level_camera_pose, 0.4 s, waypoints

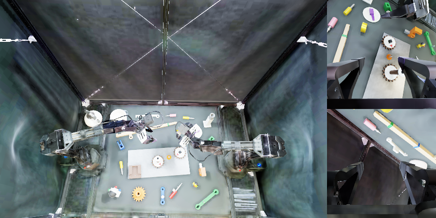R 127 1066 396, -43 61 66, -66 29 -69, 61. L -41 1035 341, 69 73 0, 34 -32 -89, 61. Camera 1256, 2 90 45, 100 -2 0
R532766349457561566434529431061 L490759335569573500534468411061

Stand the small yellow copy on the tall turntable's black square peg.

R554754335468584543410487458061 L465747319554584495512487402061
